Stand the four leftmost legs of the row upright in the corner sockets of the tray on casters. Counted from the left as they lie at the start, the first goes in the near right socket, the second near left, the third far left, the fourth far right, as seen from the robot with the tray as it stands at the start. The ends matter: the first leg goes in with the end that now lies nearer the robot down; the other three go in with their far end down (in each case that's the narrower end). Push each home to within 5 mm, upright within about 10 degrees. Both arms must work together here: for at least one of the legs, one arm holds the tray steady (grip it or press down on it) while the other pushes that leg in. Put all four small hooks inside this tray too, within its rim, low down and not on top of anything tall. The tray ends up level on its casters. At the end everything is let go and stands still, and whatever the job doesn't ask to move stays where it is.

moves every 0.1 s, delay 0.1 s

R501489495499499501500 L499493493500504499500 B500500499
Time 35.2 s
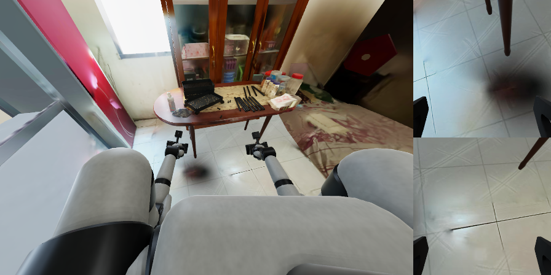C546 R583660383512568573598479503089e574604267 L449658385490567574598519496089e456604267

R505476491 L497485487501508498500
R507459486499498501500 L495477477501514497500
R511453479497498502500 L491476468500517497500
R512449477497498502500 L489474464500518497500
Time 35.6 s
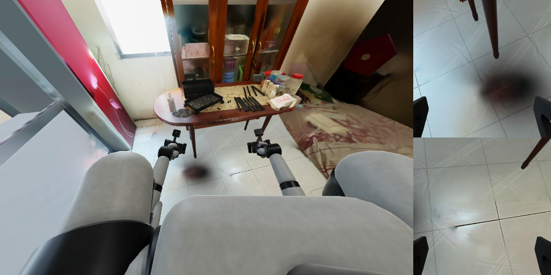C546 R583649379508570571598483506089e578604263 L449650379503566575597515482089e448603260

R510450478498498501500 L491474464500518497500
R508451477497497502500 L494475464500519496500
R508451477497497502500 L495474465501519496500
R509449479498498501500 L496474465501519496500
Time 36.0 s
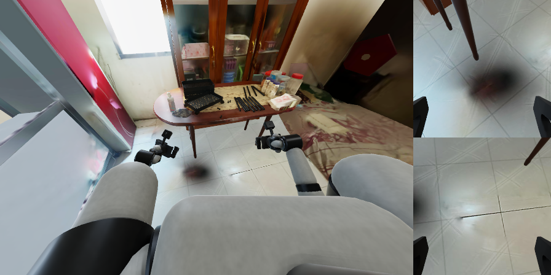C546 R586628370503573568599487509089e585602258 L445638366526564572590510458089e434598245

R507449479498498502500 L498474465500519496500
R507448479497497502500 L498475465500519496500
R508446480498497501500 L498474465500520496500
R507444481499497501500 L498475464500520496500
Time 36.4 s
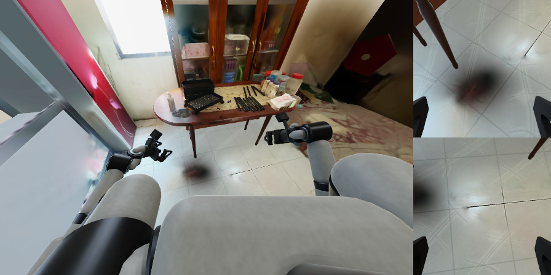C546 R588610360497577564599493513089e592598258 L442626353548560564577506436089e426591234

R512444478498498500500e540456498 L498474465500519496500
R516440476498496501500e535449491 L498474466500519495500
R512456485498500499500 L497484479499511497500
R510463486498499499500 L495479479500510498500
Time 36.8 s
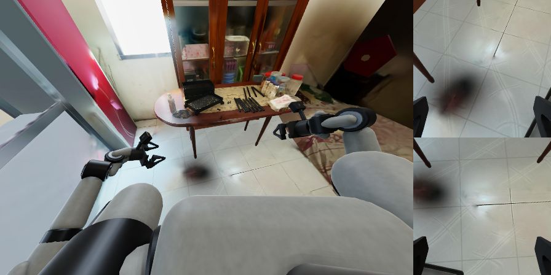C546 R593595352490577563598496519089e607589256 L443621339566556549559502419089e428589226

R502478489496501500500 L499482486501507499500
R509463487499499499500 L494478480500510498500
R503472491498501500500 L498483487500508498500
R505461487497500500500 L495478480500511498500e503472499
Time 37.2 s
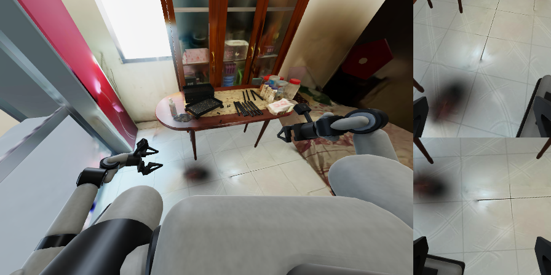C546 R594595346489579561598499519089e607587251 L441625333574554540547501412089e426588224

R503461486497500501500 L497474479501512497500e503471499
R509458486498501499500 L494474478501512497500
R505472490497501499500 L495480486501507499500
R504480493497501499500 L498485492501505499500
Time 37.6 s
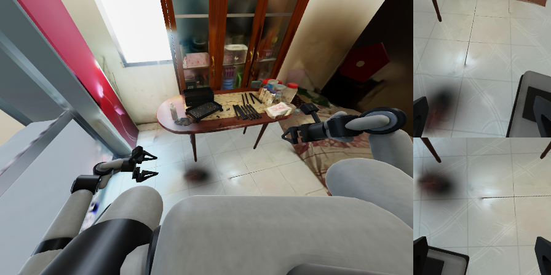C545 R593590343486580559598502521089e608582249 L438626326581551528533500406089e424587226

R503487497 L501491496
R503492500 L498493499e495485502
R503498500 L499495501e496491501
R503499500 L499498501
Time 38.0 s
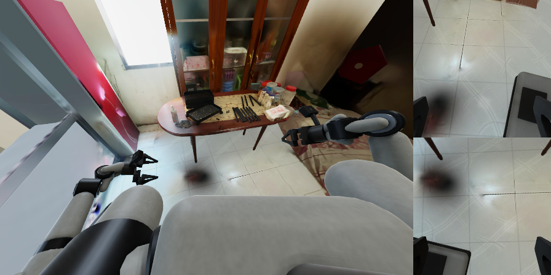C546 R594595340485581557598503522089e609585247 L439632323583550525529499404089e425589225

R503499500
R502498501
R502498501
R502498501
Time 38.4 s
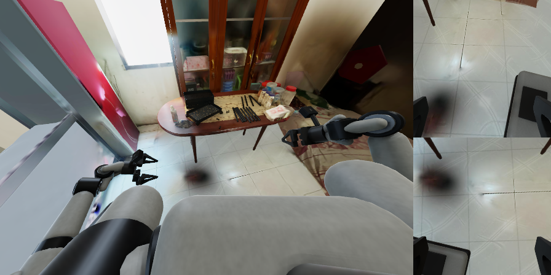C546 R594596340486581557598502521089e609585247 L439632323583550525529500404089e424589225

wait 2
B505501500
B510501500
B515502500
L500498501 B518503500
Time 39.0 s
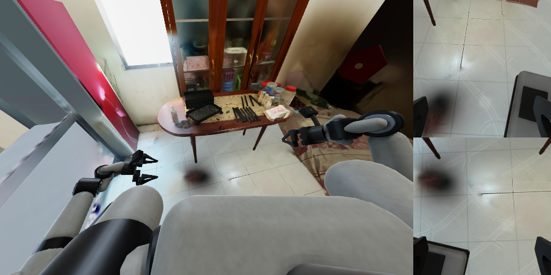C546 R595596341486581557598502521089e609585247 L439632323583550525529500404089e424589226

L500498501 B519504500
L500498501 B519504500
B519504500
B519504500
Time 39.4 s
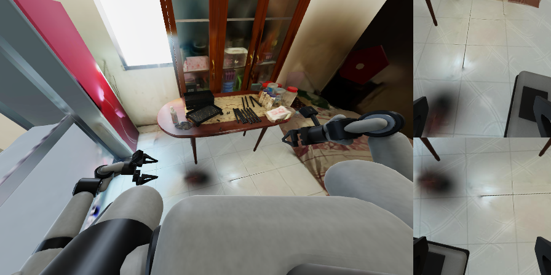C546 R593595340487581557598502519089e606584246 L437631325583550524528500404089e421587227

B519504500
B519504500
B519503500
B519503500
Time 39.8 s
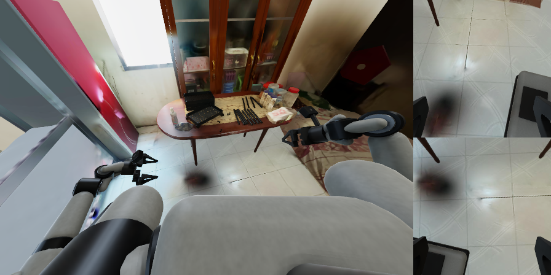C546 R596594339487581557598502521089e611584245 L440631322583550525529500404089e425587224

B520503500
B520504500
B520504500
B519504500
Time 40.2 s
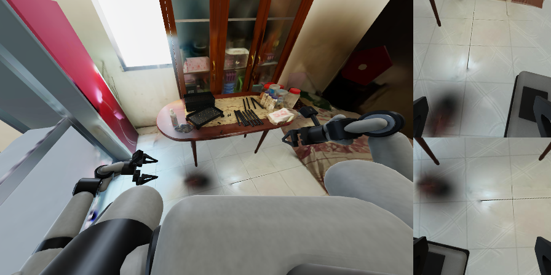C545 R594594341486581557598502521089e609583247 L438630323583550526530500405089e424587225

B519504500
B519504500
B519504500
B520504500
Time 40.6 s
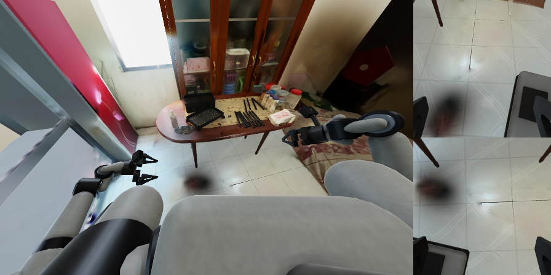C546 R594596346486581557598502522089e609586253 L438633328583550526530500405089e424589230

B520504500
B520504500
B519504500
B519504500
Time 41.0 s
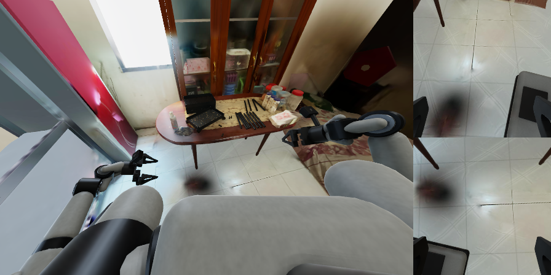C546 R596595339487581557598502520089e610584245 L440631323583550525529500404089e425587225

B519503500
B519503500
B519503500
B519504500
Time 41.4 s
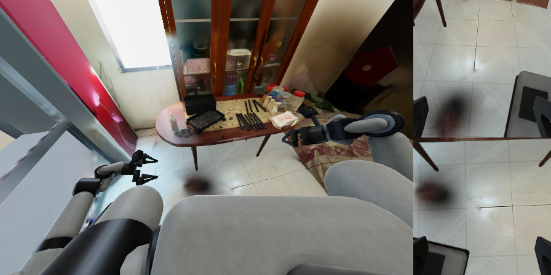C546 R594597335487581557598502521089e609586242 L438634318583550525529500404089e424590220

B519504500
B519504500
B520504500
B520504500
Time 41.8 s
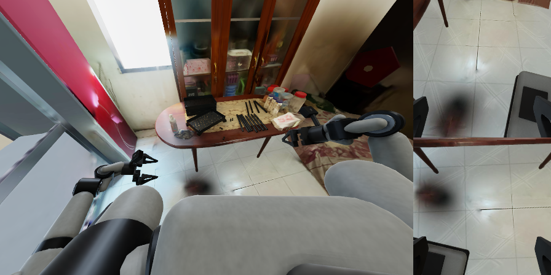C545 R594597342487581557598502521089e609586248 L438633325583550525529500404089e424590227

B520504500
B520504500
B519504500
B519504500
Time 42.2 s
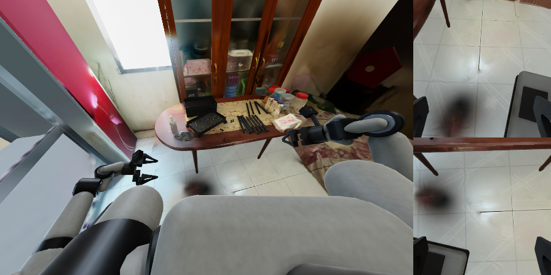C546 R595595339487581557598502520089e610585246 L439632323583550525529500404089e425588225

B519504500
B519503500
B519503500
B519503500
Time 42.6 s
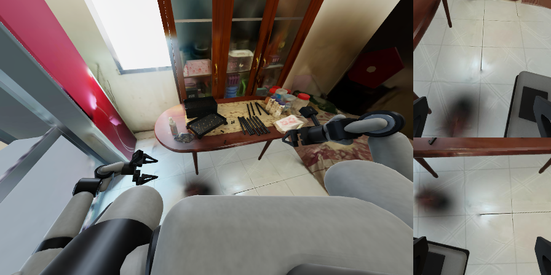C545 R596594341487581557598502521089e611583247 L440630324583550525529500404089e425586226

B519504500
B520504500
B520504500
B520504500
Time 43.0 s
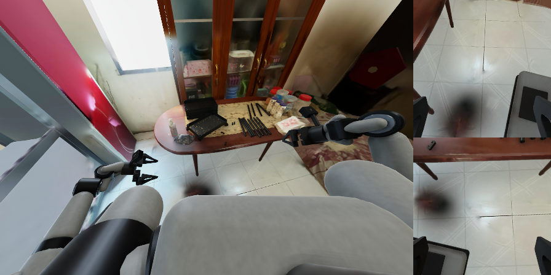C545 R593595341487581557598502520089e607584248 L437632325583550525529500404089e422588227

B520504500
B519504500
B519504500
B519504500
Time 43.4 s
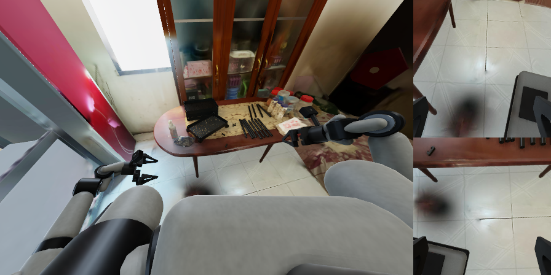C546 R594594337487581557598502521089e609583243 L438630320583550525529500404089e424586222

B519504500
B519503500
B519503500
B519503500
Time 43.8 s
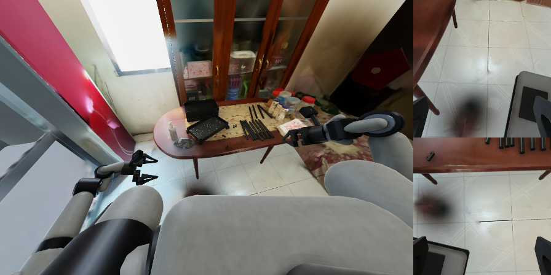C546 R599593342487581557598502521089e614582249 L443629325583550525530500404089e429585227

B519504500
B520504500
B520504500
B520504500
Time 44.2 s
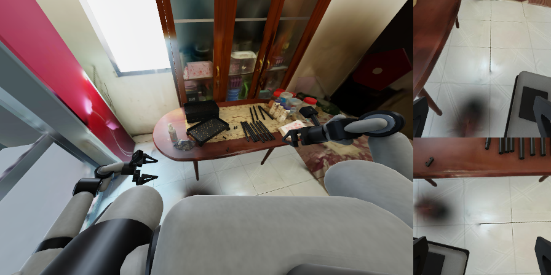C547 R597597339485581557597502523089e614586246 L442633319582550527532500405089e429589220

B519504500
B519504500
B519504500
B519504500
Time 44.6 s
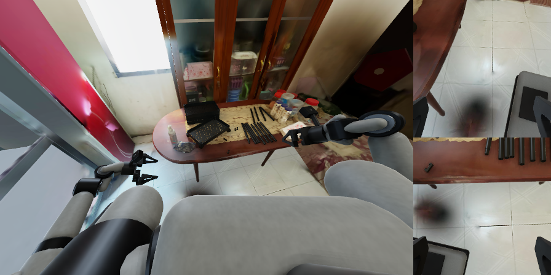C545 R594595342486581557598502522089e610584249 L438632324583550526530500405089e425588226

B519504500
B519504500
B520503500
B520503500
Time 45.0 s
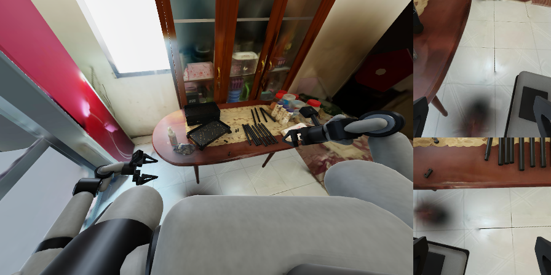C545 R594594340486581557598502522089e610583246 L438631321583550526530500405089e425587223

B520503500
B520504500
B519504500
B519504500
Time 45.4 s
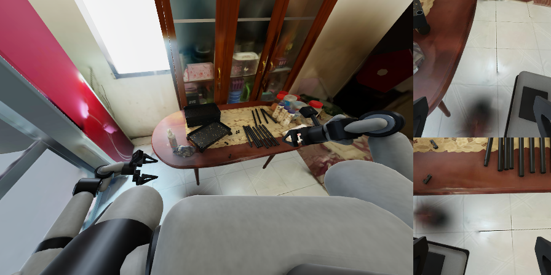C547 R595595338487581557598502520089e609584244 L438632322583550525529500404089e423588224

B519504500
B519504500
B519504500
B519504500
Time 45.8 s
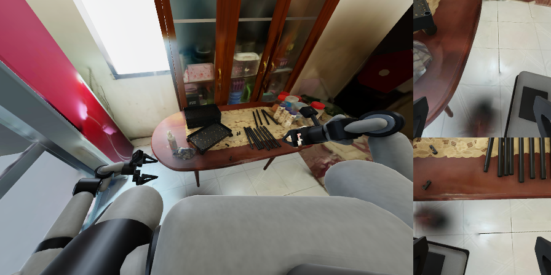C546 R595596341486581557598502521089e610585247 L439632324583550526530500405089e425588226

B519504500
B520504500
B520504500
B520504500
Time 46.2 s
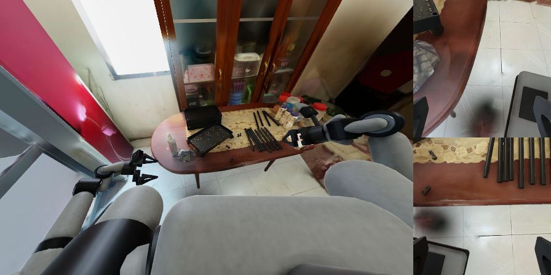C546 R593593336487581557598502521089e608582242 L437629318583550526530500405089e423586221

B519503500
B519503500
B519503500
B519504500
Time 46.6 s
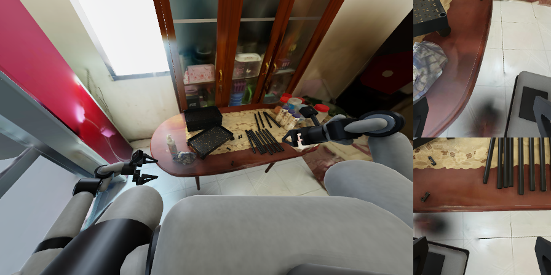C546 R594596343487581557598502521089e609585249 L438632325583550526530500405089e423588227

B520504500
B520504500
B520504500
B519504500
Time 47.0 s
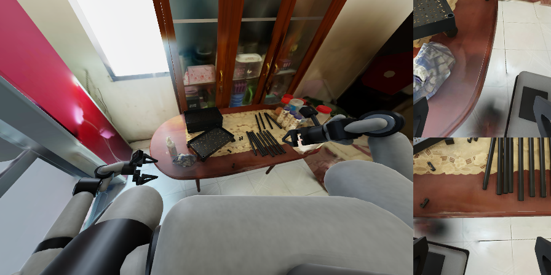C545 R597594342487581557598502520089e611584248 L441631326583550525529500404089e426587228

B519504500
B519504500
B519504500
B519504500
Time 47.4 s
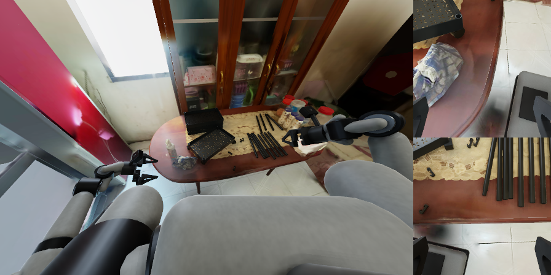C546 R594595340487581557598502521089e609584246 L438631323583550525529500404089e424587225

B519504500
B519504500
B520503500
B520503500
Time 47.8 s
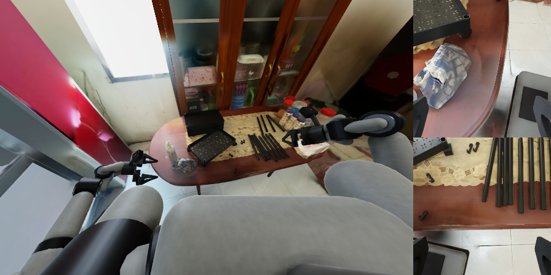C546 R592594336487581557598502520089e606583242 L436630320583550525529500404089e421586222

B520503500
B519504500
B519504500
B519504500
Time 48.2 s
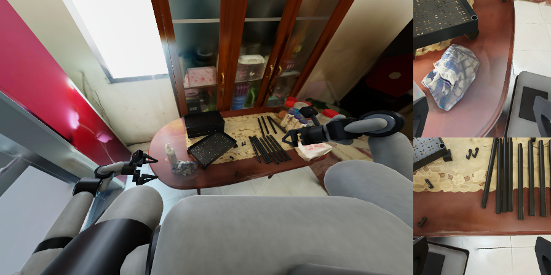C545 R594594345486581557598502521089e609583251 L438630327583550526530500405089e424586229

B519504500
B519504500
B520504500
B520504500
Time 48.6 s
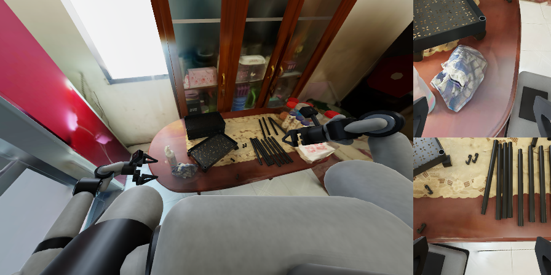C546 R596596340487581557598502521089e610585246 L439632323583550525529500404089e425588225

B520504500
B519504500
B519504500
B519503500
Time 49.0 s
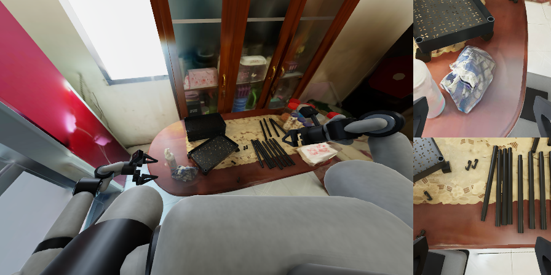C546 R597595336487581557598502520089e611584243 L440631320583550525529500404089e425588222

B519503500
B519503500
B519504500
B519504500
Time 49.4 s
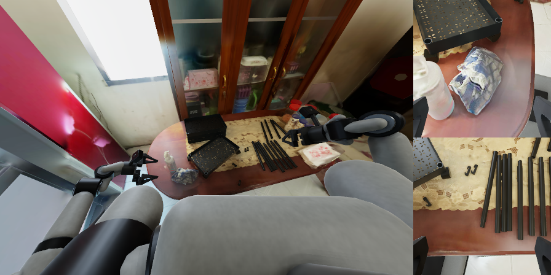C545 R596591343486581557598502521089e612580249 L440627325583550526530500405089e426583227

B520504500
B520504500
B520504500
B520504500
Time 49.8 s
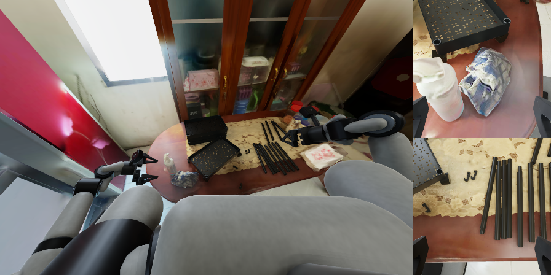C546 R594596340487581557598502520089e608585246 L438633325583550524528500404089e423589227

B519504500
B519504500
B519504500
B519504500
